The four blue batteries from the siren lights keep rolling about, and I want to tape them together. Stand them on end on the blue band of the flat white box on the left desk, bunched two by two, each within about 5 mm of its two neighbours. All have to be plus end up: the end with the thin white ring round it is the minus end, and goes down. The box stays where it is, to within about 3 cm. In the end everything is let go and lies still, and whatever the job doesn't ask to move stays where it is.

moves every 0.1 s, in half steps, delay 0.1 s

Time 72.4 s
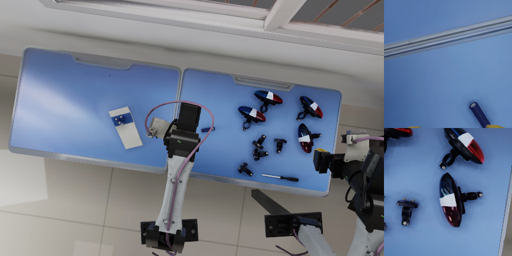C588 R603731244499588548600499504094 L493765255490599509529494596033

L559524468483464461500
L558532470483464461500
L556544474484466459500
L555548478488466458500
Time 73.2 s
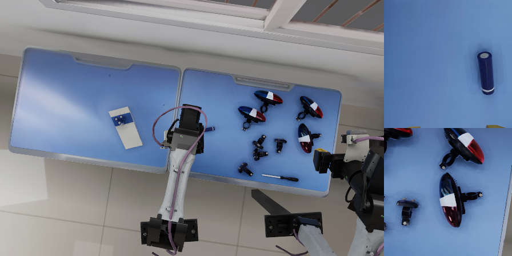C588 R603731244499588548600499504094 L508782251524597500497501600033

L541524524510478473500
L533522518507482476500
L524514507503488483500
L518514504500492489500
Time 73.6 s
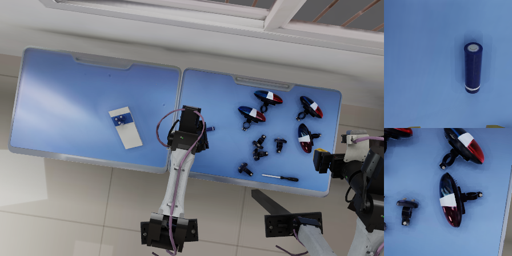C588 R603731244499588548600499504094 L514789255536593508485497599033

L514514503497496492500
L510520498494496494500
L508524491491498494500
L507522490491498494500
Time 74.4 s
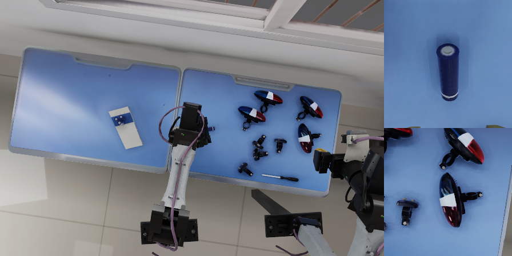C588 R603731244499588548600499504094 L516793260539591512482495598033

L503510480490500499500
L503506477490500499500
L503506477490500499500
L503506477490500499500
L503506477490500499500
L503506477490502499500
L503506477490502499500
L503506477490502499500
L501504479490500499500
L501504479490500499500
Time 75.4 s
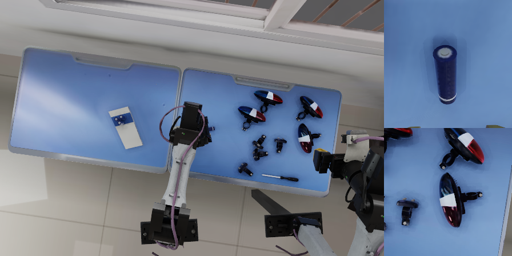C588 R603731244499588548600499504094 L516793261539591512481495598033

L500504480493500499500
L500504483493500499500
L500504483494500500500
L501500487
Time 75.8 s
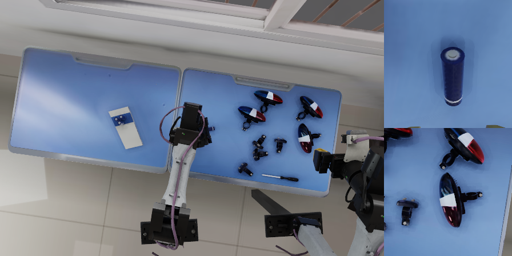C588 R603731244499588548600499504094 L516794260539591511481497598033

L500500489
L500500489
L498500487
L498500487
L498500487
L498500487
L498500490
L500498492
L500496494
L500496494
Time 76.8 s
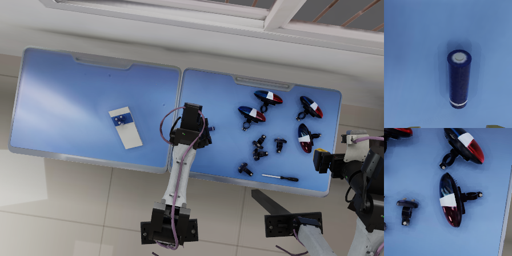C588 R603731244499588548600499504094 L516794259539592509481498598033

L500496494
L500512500497500503500
L501524504496500507500
L501526504496500507500
L500528508497498509500
L497520514503498508500
L496518516503498508500
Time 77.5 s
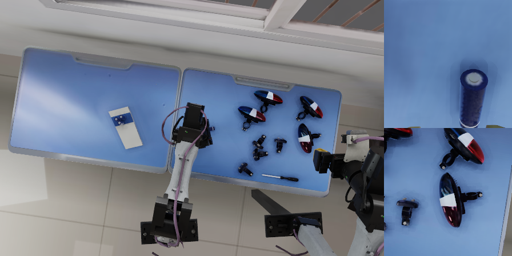C588 R603731244499588548600499504094 L517799258537593506482501598033

L496516516504498507500
L496518513503498506500
L497518511
L497520509
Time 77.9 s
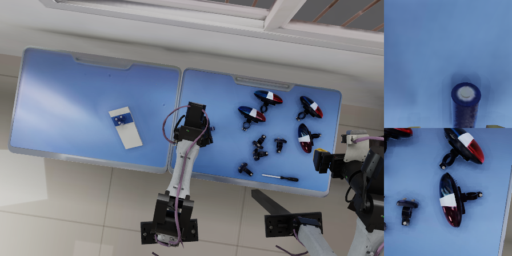C588 R603731244499588548600499504094 L517801259535593507481500598033

L497522506
L496518504
L496512504
L496506504
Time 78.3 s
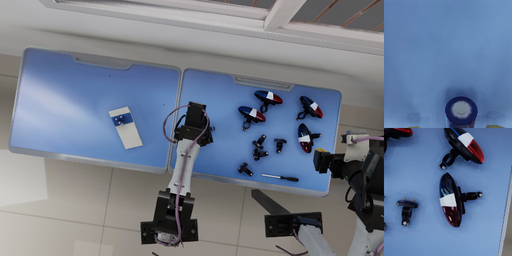C588 R603731244499588548600499504094 L517803260535593507481500598033

L496506501
L496506501
L496506501
L496506501
L496506501
L496506501
L496506501
L497504500
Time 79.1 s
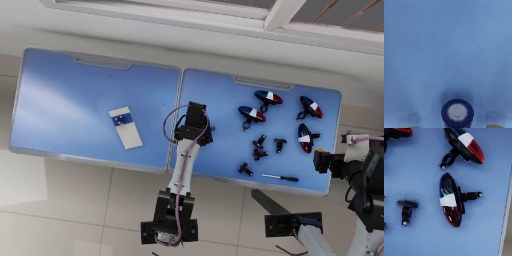C588 R603731244499588548600499504094 L517803260534594508481499598033

hold
hold
hold
L500500500499500501474
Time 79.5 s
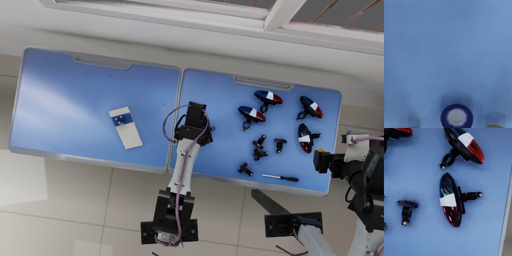C588 R603731244499588548600499504094 L517804260534594508481499598033

L500500500499500501474
L500500500499500501487
L499500501500500500495
L500500503500500500495
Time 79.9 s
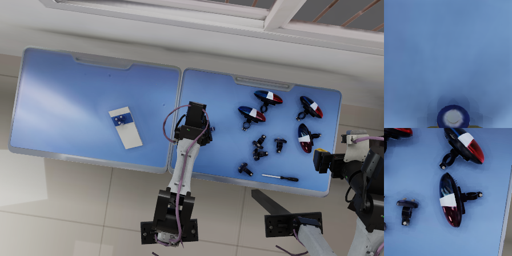C588 R603731244499588548600499504094 L517804260534594508481499598013

L500500503500500500495
L501492501501502496490
L501486501501502490490
L503476503505502480490
L506468503508504469490
L499436504507506479490
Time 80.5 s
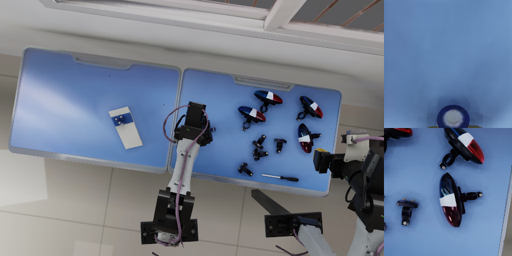C588 R603731244499588548600499504094 L517803260539592507481500598013

L496404504506510491490
L487380507506514511490
L477368509507516527490
L460374500505518538490
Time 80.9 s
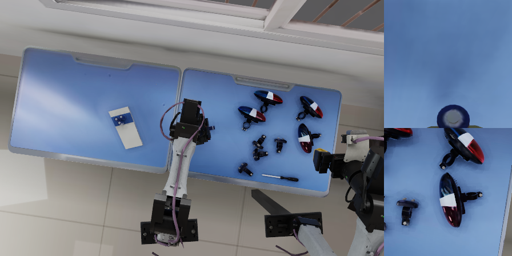C588 R603731244499588548600499504094 L515792263538592508484498599013

L448388485498520545490
L432400478495522551490
L419410477492522554490
L406434476491522555490
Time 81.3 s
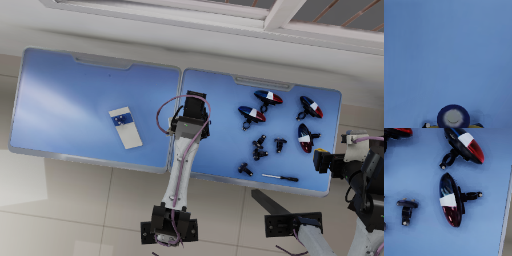C588 R603731244499588548600499504094 L509775265518598509493492599013

L399454477489522557490
L395472479491520558490
L391476486494520558490
L388480494499518558490
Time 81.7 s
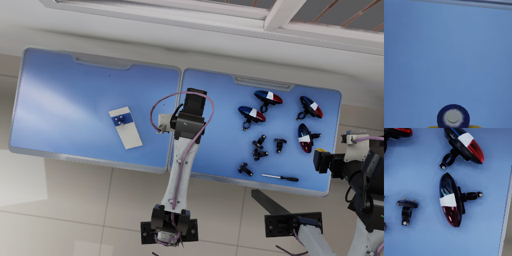C588 R603731244499588548600499504094 L497770264493600506505494600013

L387482501503516557490
L393486504506516559490
L394488505509514559490
L401480510515514559490
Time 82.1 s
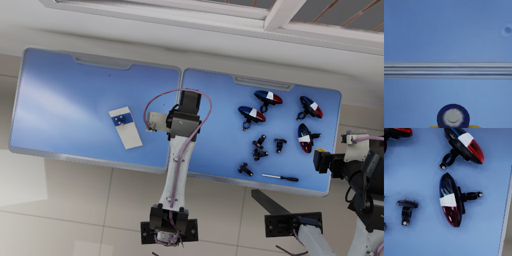C588 R603731244499588548600499504094 L484773263468595505513499599013

L403470517522514558490
L407468518525512558490
L411472522527510558490
L418480524526508559490
